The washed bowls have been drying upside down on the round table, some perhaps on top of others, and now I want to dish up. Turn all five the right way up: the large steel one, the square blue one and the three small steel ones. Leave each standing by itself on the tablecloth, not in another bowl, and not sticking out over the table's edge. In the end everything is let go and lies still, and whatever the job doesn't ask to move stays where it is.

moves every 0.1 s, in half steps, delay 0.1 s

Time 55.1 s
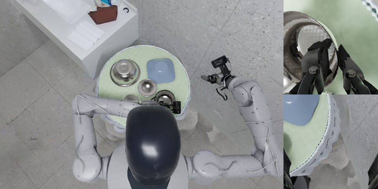C571 R591733362465562570589501545120e635718245 L532776320543586528498532405008e427722308

L503512497503502503493
L503510497503502503493
L501510499503502503493e507486505
L501510499e507484505
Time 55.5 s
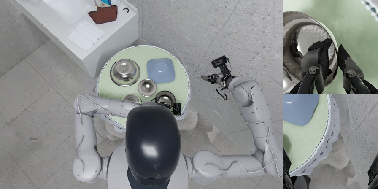C571 R591733362465562570589501545120e635718245 L533778319542586529496533406008e429722308

L501508499503504503493
L501510499
L503510497503502503493
L503510497
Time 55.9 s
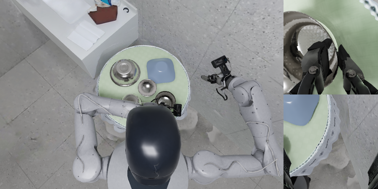C571 R591733362465562570589501545120e635718245 L533780319541586530494535407008e430720308

L503510497501502501493
L501510499503502503493
L502510496
L501504499
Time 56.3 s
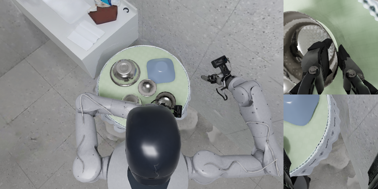C571 R591733362465562570589501545120e635718245 L533782318540587530492536407008e431720309

hold
hold
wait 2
L501500499500502500514
L501500499500502500514
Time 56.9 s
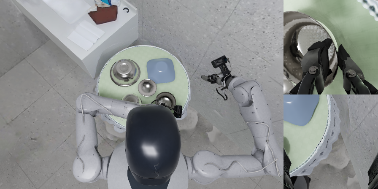C571 R591733362465562570589501545120e635718245 L533782318539587531491537407009e431720309

L500500500500500500511
hold
hold
hold
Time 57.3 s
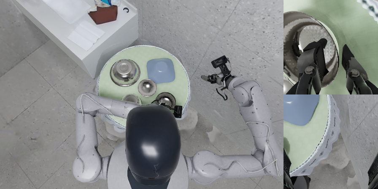C571 R591733362465562570589501545120e635718245 L534782318539587530491536407021e431720309

hold
L499498499500500500519
L500494497500500500519
L501472489500500500516
L499450482500500500507
